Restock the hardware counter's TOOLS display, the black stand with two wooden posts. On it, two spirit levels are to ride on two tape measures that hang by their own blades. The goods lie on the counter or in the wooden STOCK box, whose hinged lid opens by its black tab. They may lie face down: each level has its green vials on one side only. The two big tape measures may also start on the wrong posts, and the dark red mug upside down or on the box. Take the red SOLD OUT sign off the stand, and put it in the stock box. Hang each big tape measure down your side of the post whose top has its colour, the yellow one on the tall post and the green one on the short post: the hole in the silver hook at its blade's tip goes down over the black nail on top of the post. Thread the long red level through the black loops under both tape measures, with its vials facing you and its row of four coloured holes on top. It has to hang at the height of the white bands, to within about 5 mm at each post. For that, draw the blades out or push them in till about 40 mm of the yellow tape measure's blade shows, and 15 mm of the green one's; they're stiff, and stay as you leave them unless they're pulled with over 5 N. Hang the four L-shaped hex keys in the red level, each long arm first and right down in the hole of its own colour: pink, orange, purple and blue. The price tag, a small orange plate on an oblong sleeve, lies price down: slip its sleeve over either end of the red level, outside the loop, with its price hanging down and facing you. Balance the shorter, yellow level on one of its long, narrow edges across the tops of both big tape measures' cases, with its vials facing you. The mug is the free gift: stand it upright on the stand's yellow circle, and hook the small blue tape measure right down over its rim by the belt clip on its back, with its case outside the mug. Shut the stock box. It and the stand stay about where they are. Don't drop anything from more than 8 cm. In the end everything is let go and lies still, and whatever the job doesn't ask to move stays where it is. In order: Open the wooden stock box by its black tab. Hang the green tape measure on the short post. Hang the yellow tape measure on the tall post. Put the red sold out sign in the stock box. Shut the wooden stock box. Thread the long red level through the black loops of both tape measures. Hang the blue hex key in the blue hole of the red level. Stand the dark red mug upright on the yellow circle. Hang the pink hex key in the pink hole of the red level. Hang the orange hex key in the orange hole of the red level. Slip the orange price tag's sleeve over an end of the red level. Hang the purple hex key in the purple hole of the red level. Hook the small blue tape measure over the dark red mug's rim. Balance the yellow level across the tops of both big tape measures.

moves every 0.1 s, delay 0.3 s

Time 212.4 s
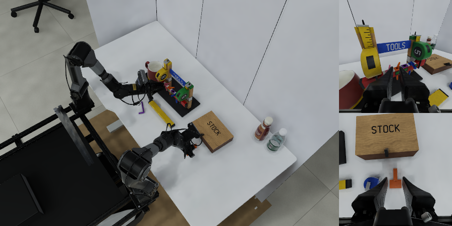C558 R527814393544587524548500412036 L491793468596514526526502403015

hold
hold
hold
R502500501496500506500 L488498491501508500505
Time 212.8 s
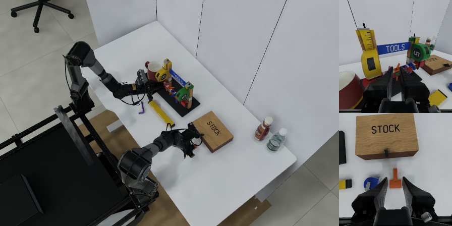C558 R527814393544587524548500412036 L491793467596513526526502403015

R504500503492500512500 L477495482502515499505
R503500503493499511500 L480496483501514499500
R502501503493498513500 L478495479501517500506
R503501503492499515500 L474495476501519501506
R503501503493499512500 L480498482501515501500
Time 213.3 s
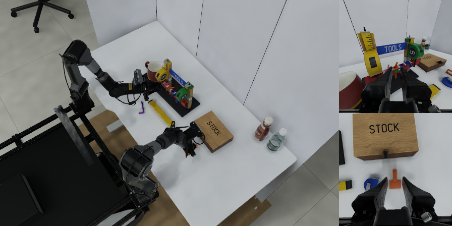C558 R528814393536591519547499412036 L486791464598511516515504401019

R502504503493499512500 L478498481501516501506
R503507503493499512500 L474497479502519501506
R503506503495499509500 L479498483501515502500
R502511503498499505500 L477499481502516502506
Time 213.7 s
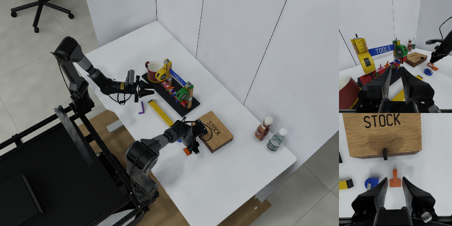C558 R529815394522597510547499412036 L477788457599510495494506400028

R502516503 L473498479502518502506
R503514503 L478500484501514502500
R503515503 L476500481502516502507
R503517503 L472498480502518502506
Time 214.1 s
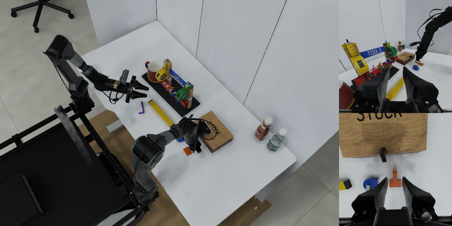C558 R530817394516599507548499412036 L470785451597509478478508403035

R503514503 L478500484502514503500
R502509502 L476501482503516503506
R501504501 L473500481503517503506
R501503501 L479501486502513503500
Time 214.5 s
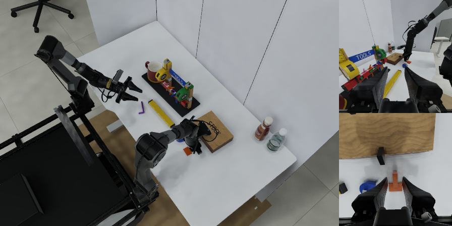C558 R530822395515599507548499412036 L461783444591509460459510409041

R501503501 L476500483502515503506
R501502501 L473497481502517502506
R501502501 L478497484501514502500
R500501500500499500464 L479497485501514501506
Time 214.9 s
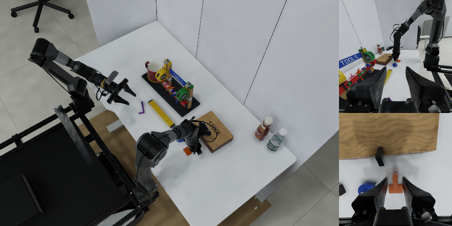C558 R531822395515599508548499412036 L454782439583511446445513418049

R500501500500499500464 L481495487501512501506
R500501500500500500479 L482494487501512501500
R500500500500500500490 L486495490501510501500
R500496500500500500490 L494496495500505501500
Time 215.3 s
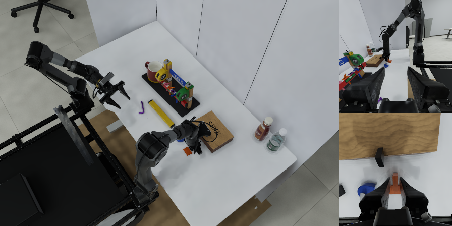C558 R531823395516598508548499413011 L445781433572512432431514429057

R499492500500500500490 L499497499
R499489500 L503498502
R499487500 L504498503
R500485501 L503498503
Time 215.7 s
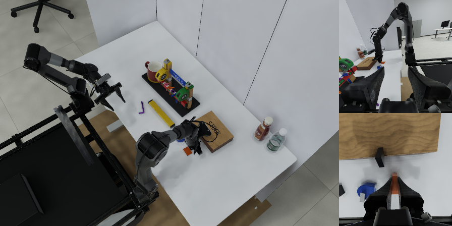C558 R531823395516598508549499413011 L441780430565513425424514436057

R501484502 L504498502
R501484502 L503499502
R501487502 L502500502
R500490501 L502501501
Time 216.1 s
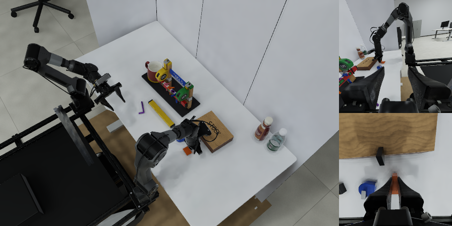C558 R530820394515599507548499412011 L441779430565513425424514436057

R500492501
R500492501
R500492501
R500492501
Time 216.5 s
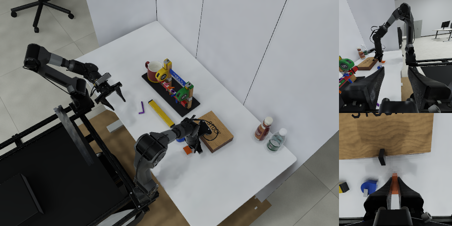C558 R531819395515599507548499412011 L442779430566513426425514436057

R500494501
R500497501
hold
hold
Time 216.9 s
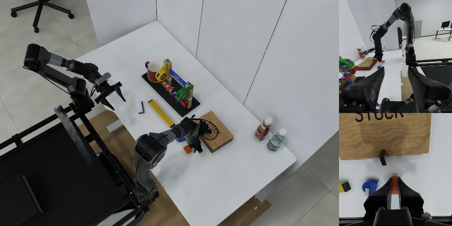C558 R531817395515599508548499412011 L442779430566513426425514435057

R495491500501498497490
R491483499503497494490
R483481497505494489490
R477485494507492485490
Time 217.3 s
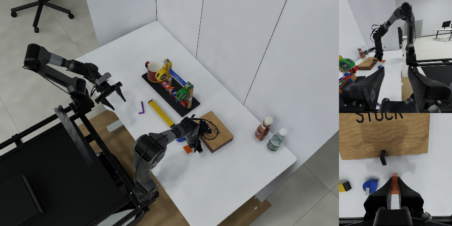C558 R531816395516598508549500413011 L442779430566513426425514435057

R477487496508490483490
R479486500510489482490
R484485507511489482490
R488484512513488483490
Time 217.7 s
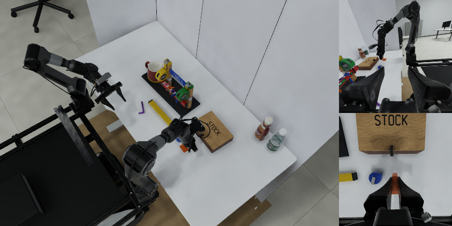C558 R524809394529594517557498418011 L442779430566513426425514435057

R492483520514487484490
R495482526514486485490
R495481532514485487490
R494479535515484488490
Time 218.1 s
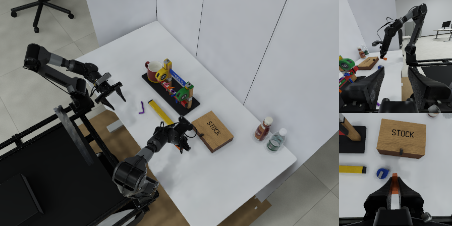C558 R519803398543584534567496426011 L442779430566513426425514435057

R490478536515483490490
R487478536515482491490
R482478535514481492490
R478479534514480492490
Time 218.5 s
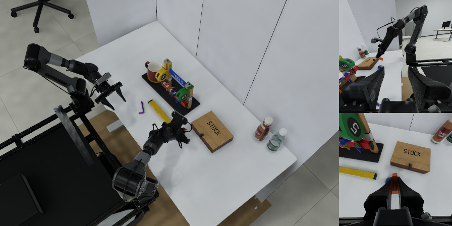C558 R518795409547570554578496437011 L442779430566513426425514435057

R474479531513479492490
R470480530513479493490
R466481527512478494490
R464481525512478495490
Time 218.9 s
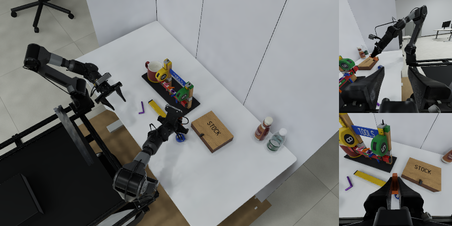C558 R512787421540557572589496454011 L442779430566513426425514435057

R461483521511477495490
R458484518510477496490
R455486514509476497490
R453487512509476498490
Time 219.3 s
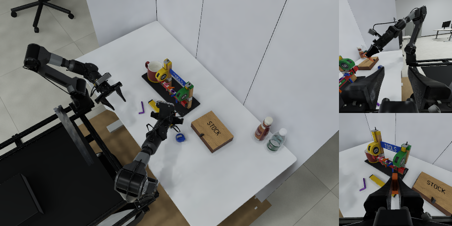C558 R501778431523542588597494478011 L442779430566513426425514435057

R466493507506483500490
R465494504505483500490
R460495502505480500490
R468498501503484500490
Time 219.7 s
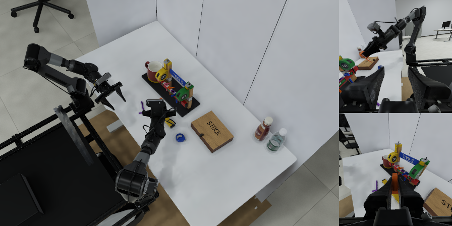C558 R489773435505533594600492498011 L442779430566513426425514435057

R464498498504482500490
R460498496504481500490
R467499496502484501490
R464499493502483501490
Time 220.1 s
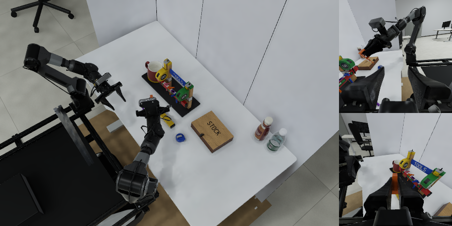C558 R480770436490527596598489514011 L442779430566513426425514435057

R460499491502480501490
R467499492502484501490
R467500489502483502490
R469501488501484502490
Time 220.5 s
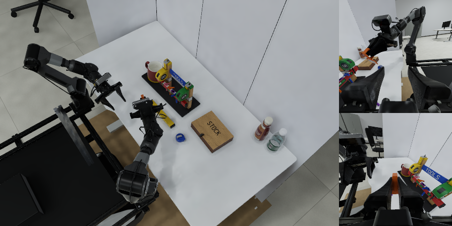C558 R468768435473524593594487531011 L442779430566513426425514435057

R468502487500483501490
R477503491499488501490
R480504491499490502490
R483503491499491502490
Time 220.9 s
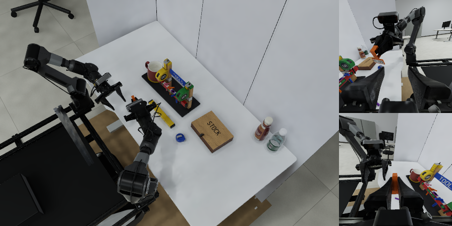C558 R458766432458520588588486546011 L442779430566513426425514435057

R483503491499491502490
R484504491499491502490
R485504492498492502490
R486505492498492502490
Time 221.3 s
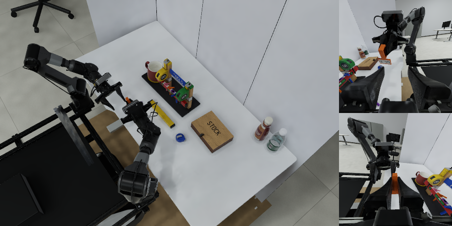C558 R453766430450520584583485553011 L442779430566513426425514435057

R487505492498493502490
R488504493498493502490
R490505494498494502490
R492505495498496502490
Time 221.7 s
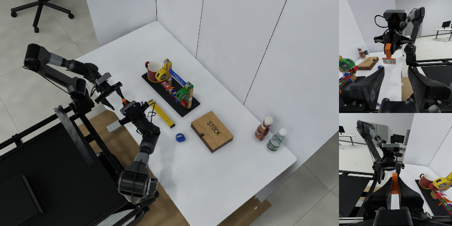C558 R450765429445519581580485558011 L442779430566513426425514435057

R494505497498497502490
R495506497497498502490
R496506498497498502490
R497506498497498502490
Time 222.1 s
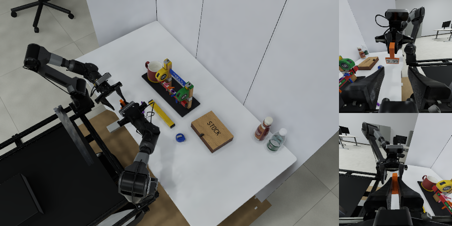C558 R448765428442519579578484561011 L442779430566513426425514435057

R497505498498498501490
R498504499
R499503500
hold
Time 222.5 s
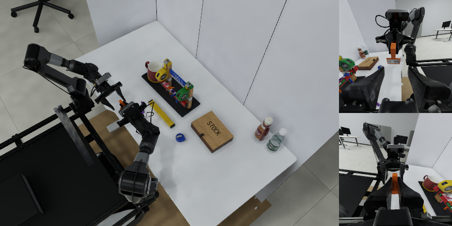C558 R447766427441519578577486562011 L442779430566513426425514435057

hold
hold
hold
L505501496
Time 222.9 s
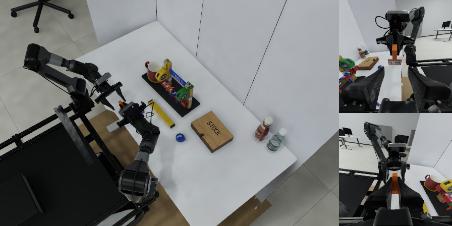C558 R447767427440519578577487563011 L442779430566513426425514435057

L510502492501500499500
L510502494
L510503495
L509503494
L507503495
L507502495
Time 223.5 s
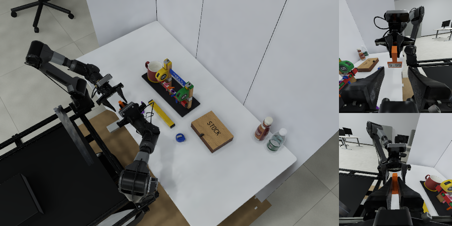C558 R447767427440519578577487563011 L444779428566512426425516436057

L507502494
L507503494
L507503495
L507503495
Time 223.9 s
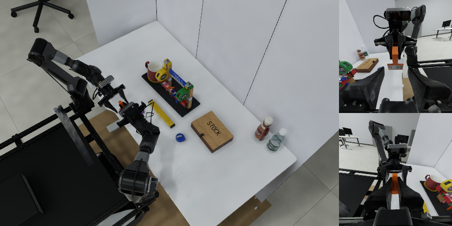C558 R447767427440519578577487563011 L447779426566512426425516435057

L506503494
L504502496
L503502498
L501502499
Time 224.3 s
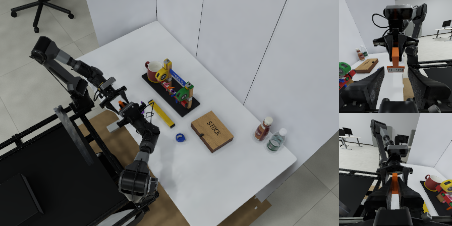C558 R447767427440520578577487563011 L448780424566512426425516435057

L501502499
L501502500
L501502500
L500502500500500501460
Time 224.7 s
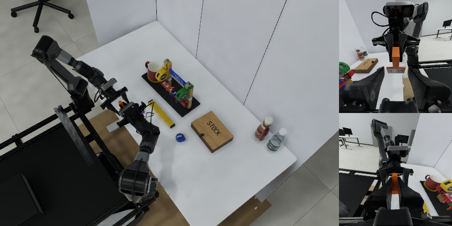C558 R447767427440520578577487563011 L449780424567513426425515435057

L500501500500500500460
L500501500500500500460
L500501500500500500462
L500501500500500500462
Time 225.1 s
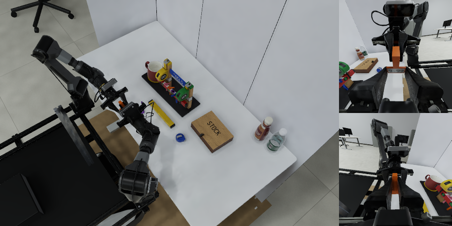C558 R447767427440520578577487563011 L449780424566513426425515435039

L500500500500500500462
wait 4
R500499500500500500514
R500499500500500500512
R500499500500500500509
hold
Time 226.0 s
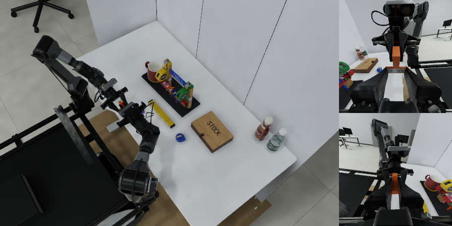C558 R447767427440520578577487563013 L449781424566513426425515435039

hold
hold
R509497488
R519494477
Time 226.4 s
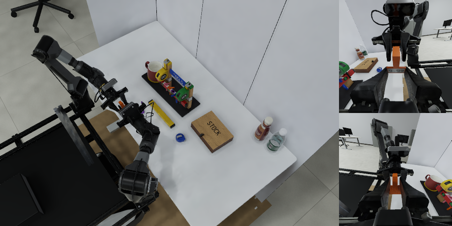C558 R447767427440520577577487563022 L449781424566513426425515435039

R515495478
R520498488499502500500
R531501498498506500500
R526500500499506500500
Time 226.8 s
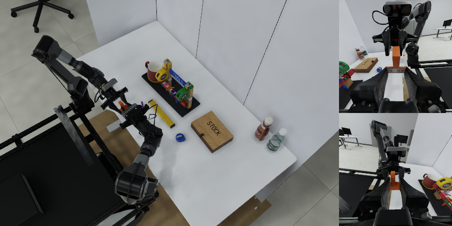C558 R452765423441519578577487562022 L449781424566513426425515435039

R526501507499507500500 L509504500501498504490
R530503514499508500500 L519509500503496509490
R538505519499510500500 L527512501503494513490
R528504514499507500500 L520511501502495510490
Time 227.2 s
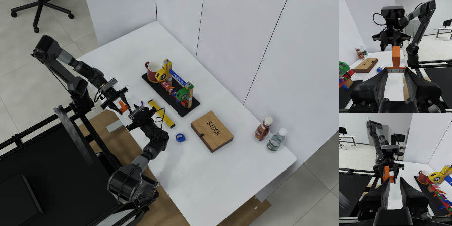C558 R461765423447521582582487556022 L451781423567515427426514435039

R529504513499507500500 L520512501503494510490
R534504513500509500500 L522513501504494511490
R541505515500511500500 L527514502503492513490
R530503511500508499500 L520511502502493510490
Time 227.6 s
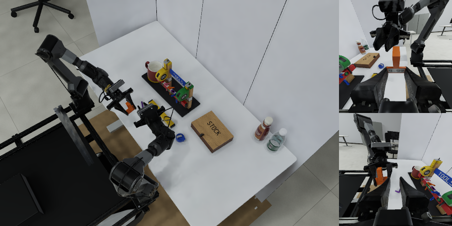C558 R471768427453523585586491550022 L457784424569524431428509431039

R532504509500508499500 L519512502503493510490
R537506509500509499500 L522513502503492510490
R544508510499511500500 L527514503503491511490
R532505508500508500500 L519511502503493508490
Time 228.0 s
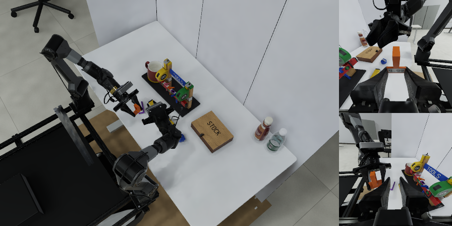C558 R481770430461524589590492542022 L464788425571534438433503426039

R533506506500508500500 L519511503503492508490
R538508505499509499500 L521512503503491509490
R545510505499511499500 L526514504504489510490
R533506504500508499500 L519511503503492507490
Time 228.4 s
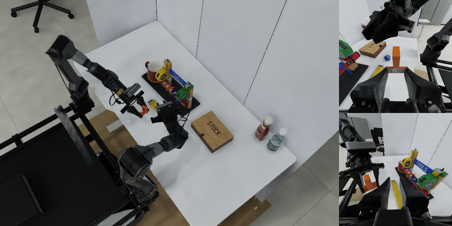C558 R493773432468525591594493534022 L471791425572543446440500420039

R534507501500509499500 L518511503503491507490
R538509500499510499500 L520511504503490507490
R545512499499511499500 L524512505503487508490
R534509499499508499500 L518509504503490505490
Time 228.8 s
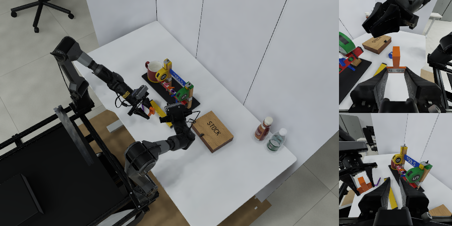C558 R506777433477527594597495525022 L479796426573552456450497413039

R534509497499509499500 L517509504503490505490
R538511496499509500500 L519509504503488505490
R545514494499511500500 L523511505503486506490
R534510495499508499500 L517508504502489504490
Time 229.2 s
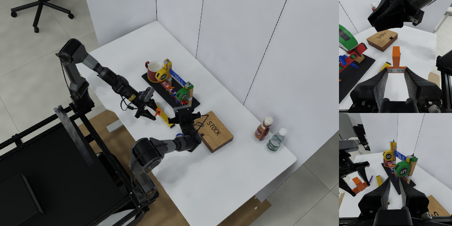C558 R515780432484528595598496517022 L484798427574557465459497409039

R533510493499508499500 L516508505502489503490
R536511491499509499500 L517508505503488502490
R541515489498511499500 L521508505504486502490
R531511492499508499500 L515505504503489502490
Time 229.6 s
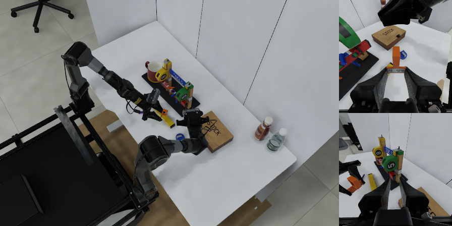C558 R527784430492530595600497509022 L490802428574562476472497404039

R531511490499508499500 L514505505503489501490
R535513487499509499500 L515505505503487501490
R540516484499510499500 L518507505503485501490
R530512488499508499500 L514504505503488500490
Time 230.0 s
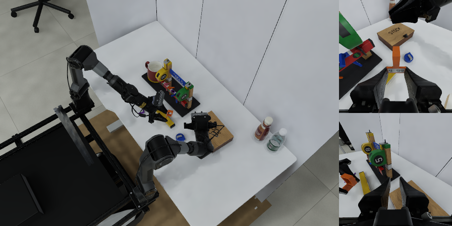C558 R537789427500531595600499500022 L496804429575565487484499401039

R529512486499508499500 L513503505503488500490
R532514484499508500500 L513503505503487499490
R538517480498510500500 L515504505503485499490
R528512485499508499500 L511503505502488499490
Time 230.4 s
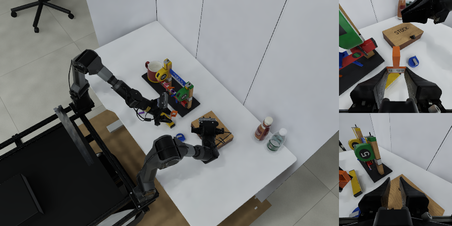C558 R547794422508533594600500492022 L500807429575566499498501400039

R516506492499505498500 L512502505503486497490
R508501497 L514502505503482496490
R505500498 L515502504504478494490
R505500499 L514502505504476492490
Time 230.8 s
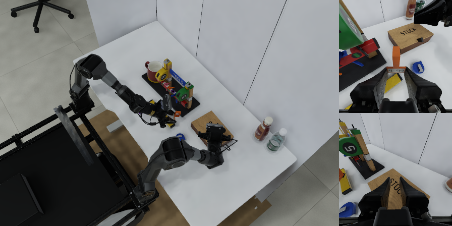C558 R555798417515534593599501484022 L504809430575566511512503401039

R505500499 L513501506504477491490
R504500499 L512500507504478490490
R503500499 L513498509503481491490
L514497511503483491490
